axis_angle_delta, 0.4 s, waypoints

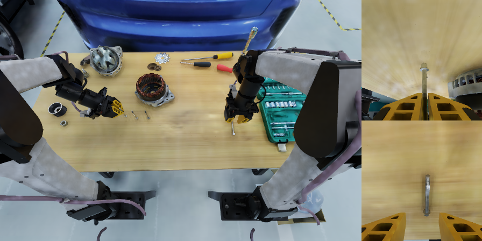R 295 -202 44, -28 3 -96, -6 -100 -1, 30. L 319 244 64, -1 -62 -78, 100 0 -2, 4. Camera 59 5 557, 41 0 -91, 1 -100 0

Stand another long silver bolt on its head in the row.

right position: -0.9 -0.3 -0.5; rotation: -0.54 0.61 0.58 1.8; gripper: 3.2
left position: 0.2 0.0 0.1; rotation: 0.49 -0.87 0.05 0.3; gripper: 0.0
